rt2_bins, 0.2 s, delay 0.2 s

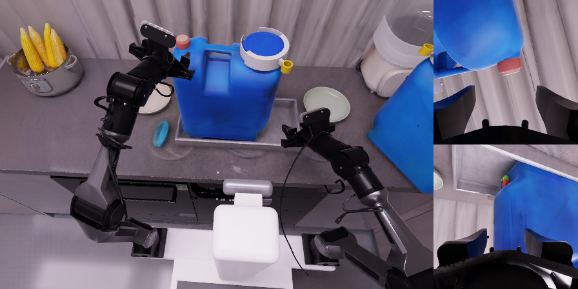R 297 -169 238, 79 35 -50, -40 92 1, 55. L 386 184 433, 93 -21 -30, 29 92 25, 71. Camera -155 43 857, 52 3 -85, 4 -100 -1

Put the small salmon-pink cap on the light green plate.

0 128 128 128 128 128 128 95 130 130 127 123 131 130 40
